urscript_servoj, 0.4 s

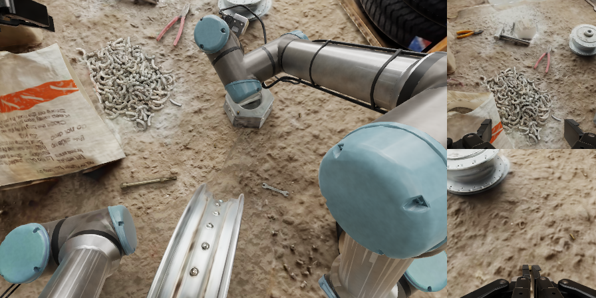R joints 121 -58 96 -144 -117 -123, 591 -46 99, 44 -27 -85, -49 -87 2, 6. L joints -75 -54 -112 -74 82 -168, 382 343 450, 51 0 -86, 1 -100 1, 88. Camera 72 3 770, 29 0 -96, 2 -100 0
servoj([2.1170, -1.0085, 1.6719, -2.5145, -2.0470, -2.1542]) # right
rq_move(238) # right
servoj([-1.3132, -0.9420, -1.9519, -1.2954, 1.4362, -2.9244]) # left
rq_move(0) # left

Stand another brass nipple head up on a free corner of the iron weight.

servoj([2.1812, -1.1727, 2.0354, -2.8466, -2.2737, -2.1605]) # right
rq_move(255) # right
